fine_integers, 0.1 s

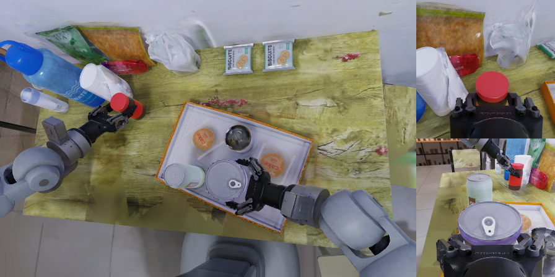R 317 -69 95, 21 85 -48, 97 -24 1, 92. L 531 245 98, 72 -25 -65, -33 -94 0, 57. Camera 310 -203 719, 17 28 -94, 5 -96 -28
31661,-6922,9471,-17774,-14061,-10692,9218,53051,24476,9773,26934,-4528,12435,5718

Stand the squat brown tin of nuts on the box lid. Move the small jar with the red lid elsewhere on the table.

31906,-5746,6030,-17510,-14072,-10670,5152,57581,21202,9660,26885,-4473,12527,1686
